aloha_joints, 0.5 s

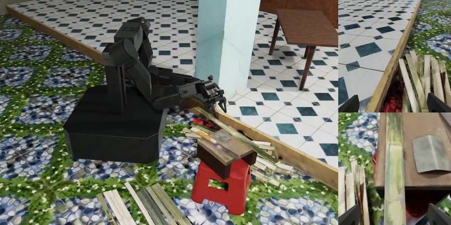R joints -31 -8 2 -77 32 -51 70, 659 -271 438, 49 -61 -62, -77 -63 1, 69. L joints 15 -3 -10 73 5 -14 -8, 669 94 344, 90 -39 -18, -39 -92 0, 69. Torso joints 300. Base. Camera 529 -1714 1412, -9 82 -56, 99 11 0
[0.263, -0.059, -0.177, 1.276, 0.094, -0.252, -0.133, 0.69, -0.547, -0.144, 0.039, -1.343, 0.553, -0.882, 1.214, 0.69, 0.300, 0.000, 0.000, 0.000]

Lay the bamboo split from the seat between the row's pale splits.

[0.263, -0.059, -0.177, 1.276, 0.094, -0.252, -0.133, 0.70, -0.547, -0.131, 0.050, -1.285, 0.411, -0.939, 1.086, 0.70, 0.300, 0.000, 0.000, 0.000]
